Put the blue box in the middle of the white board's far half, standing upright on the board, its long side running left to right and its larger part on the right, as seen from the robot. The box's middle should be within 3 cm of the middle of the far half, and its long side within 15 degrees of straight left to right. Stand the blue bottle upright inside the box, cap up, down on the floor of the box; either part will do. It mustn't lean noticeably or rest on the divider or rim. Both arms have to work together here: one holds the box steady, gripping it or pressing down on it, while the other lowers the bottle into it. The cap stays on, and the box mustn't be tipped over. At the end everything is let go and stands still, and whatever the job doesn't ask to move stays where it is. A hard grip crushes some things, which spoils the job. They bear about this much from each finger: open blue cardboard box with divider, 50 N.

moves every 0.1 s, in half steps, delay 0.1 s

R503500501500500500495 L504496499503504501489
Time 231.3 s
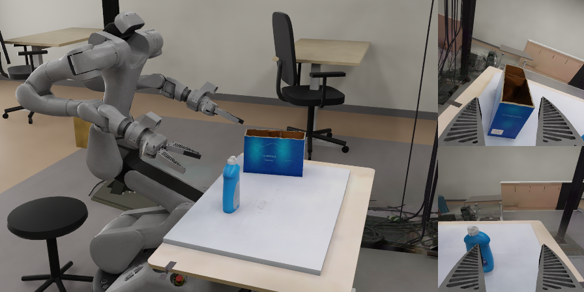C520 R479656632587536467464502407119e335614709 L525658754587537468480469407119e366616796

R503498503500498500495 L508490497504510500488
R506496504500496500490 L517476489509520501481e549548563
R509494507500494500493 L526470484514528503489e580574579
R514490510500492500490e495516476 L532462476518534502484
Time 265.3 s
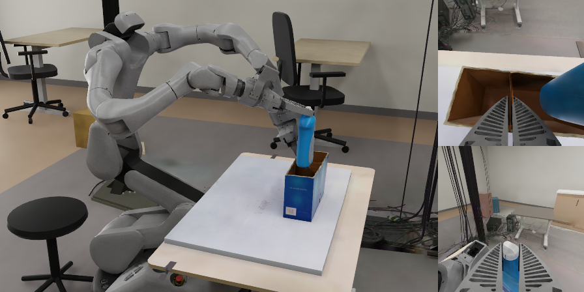C520 R575618645592536518519501402033e425619611 L580674664543589488471501404004e507560742

R496570508
R496570508
R498574507
R497578503
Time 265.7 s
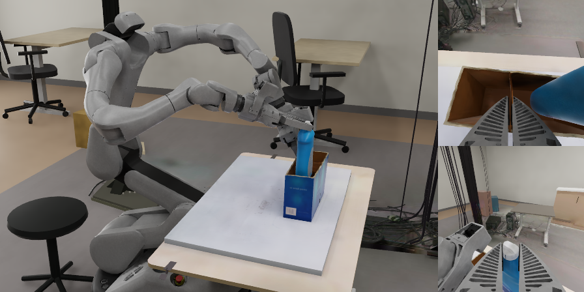C520 R575630646592536518519501402033e421624612 L580674664543589488471501404004e507560742

R497578503
R498578505e479538523
R498572505e482536526
R496548508
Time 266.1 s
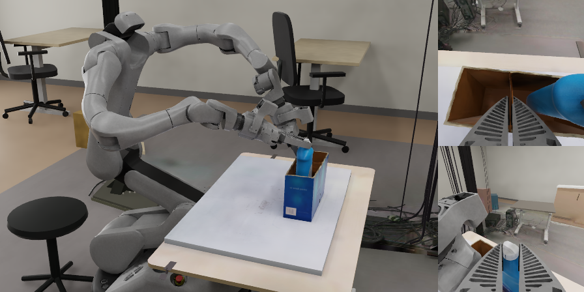C520 R575645646591536518519500402033e417629615 L580674664543589488471501404004e507560742

R500534504
R500534506
R498538507
R498530505
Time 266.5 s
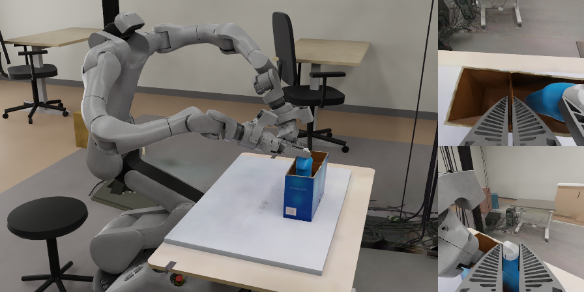C520 R575653646592536518519501402033e415633618 L580674664543589488471501404004e507560742

R498524505
R500518506
R500514506
R500508504
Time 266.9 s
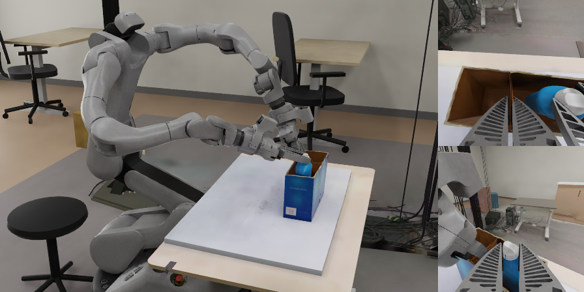C520 R575657646592536518519501402033e414634619 L580674664543589488471501404004e507560742

R498510505
R498512507
R498514507
R500510506
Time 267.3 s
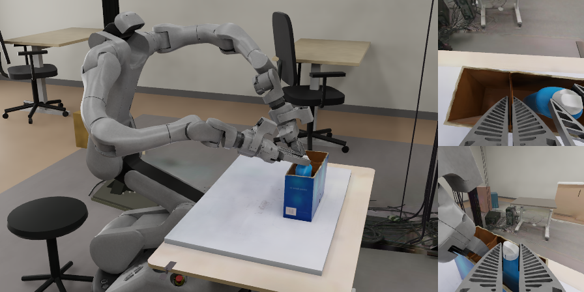C520 R575659645592536518519501402033e413635619 L580674664543589488471501404004e507560742

R500506504
R498502505
R498502505
R498500505
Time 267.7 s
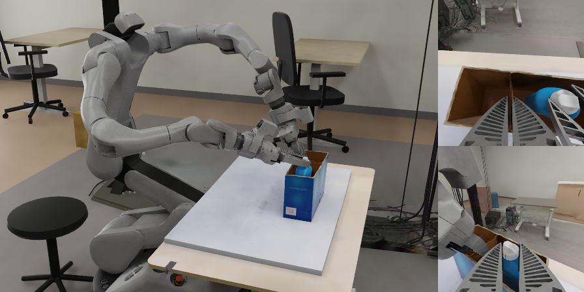C520 R575660646591536518519501402033e413635619 L580674664543589488471501404004e507560742

R500500504
hold
hold
hold
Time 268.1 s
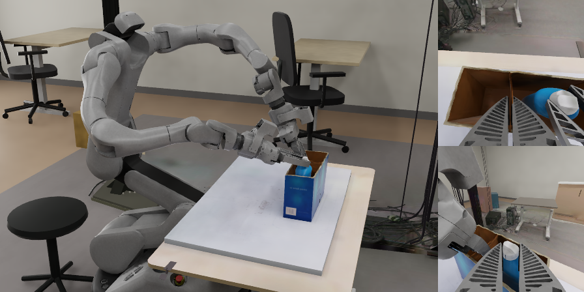C520 R575660646592536519519501402033e413635619 L580674664543589488471501404004e507560742

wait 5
R500500500500500500528 L498502501500498500518
R500500500500500500528 L498502501500498500518
R500500500500500500526 L496502501500500500511
R498502501498500501505
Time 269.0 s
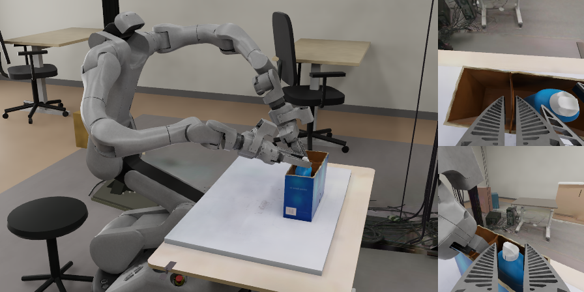C520 R575660646592535519519501402056e413635619 L580674664543589488472501404020e507561742

hold
hold
hold
R489494500 L498482501
R478486498 L494466502
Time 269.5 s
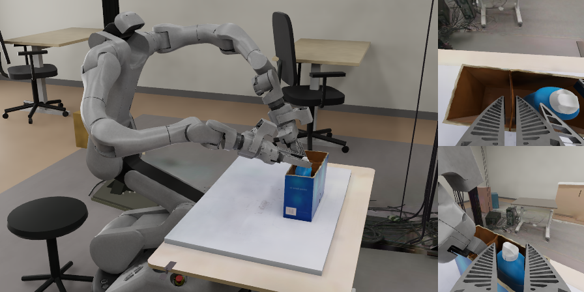C520 R574660646592536518519501402058e412635619 L579674664543589488471501404020e507560743

R450468486 L483432506
R428454479 L475406513
R415452478 L467402531
R411456479 L462410548
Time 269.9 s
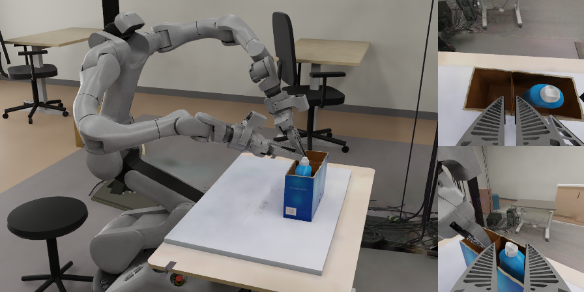C520 R562650644592535519520501402058e403630613 L574659668543589488471501404020e507551750

R439476484 L473440538
R468496493e468488495 L490466519
R487496494e486502503 L495484508
R489498500 L493488505e487474499
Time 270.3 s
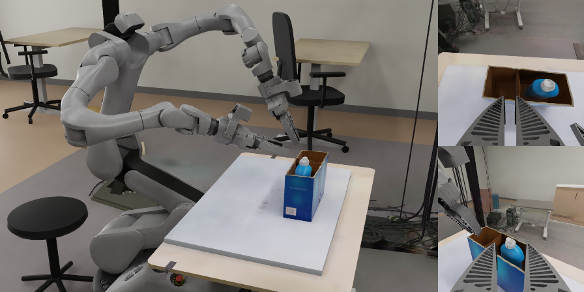C520 R554646642592536518519500402058e394624609 L571652673544589488471501404020e507543758

R491494499 L493490505e485472495
R490492497 L496484501
R492490496 L494486502
R496490500 L495494504
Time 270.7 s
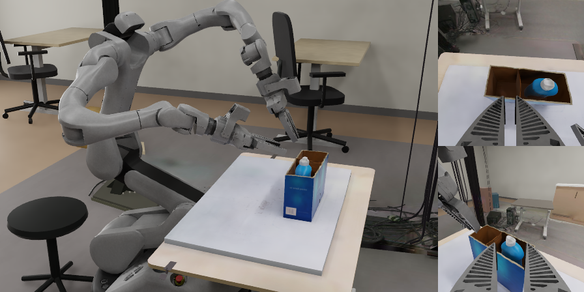C520 R552646642591537518519500402058e393623609 L569650674544589488471501404020e506540758

R499492498e498508505
R501492497e498510507
hold
hold
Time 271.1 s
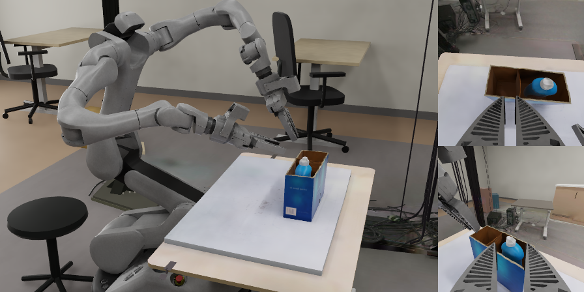C520 R552646642591536518519501402058e392624609 L569649674544589487471500404021e506539759

R502496499
R502496499
hold
hold
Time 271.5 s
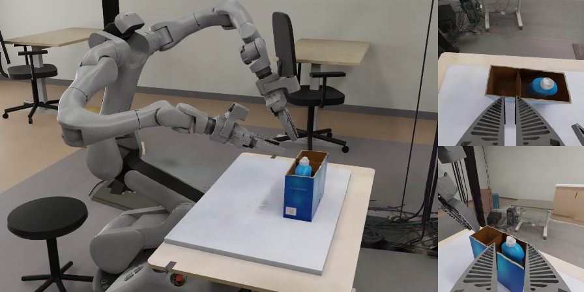C520 R552645642591536518519501402058e392624610 L569649675543589488471501404021e506539759

hold
hold
hold
hold
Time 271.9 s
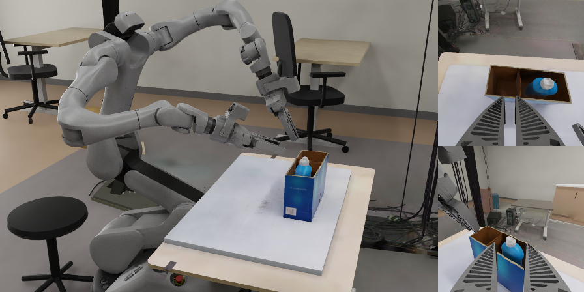C520 R552645642591536518519501402058e392624610 L569649675543589488471501404021e506539759

hold
hold
hold
hold
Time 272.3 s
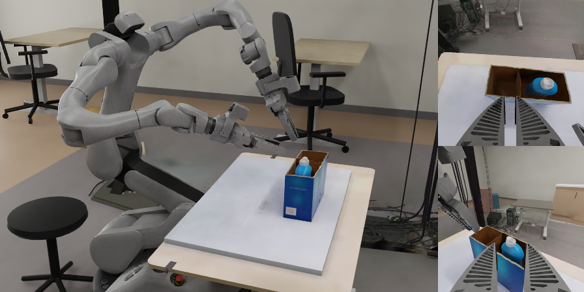C520 R552645642591536518519501402058e392624610 L569649675543589488471501404021e506539759

done
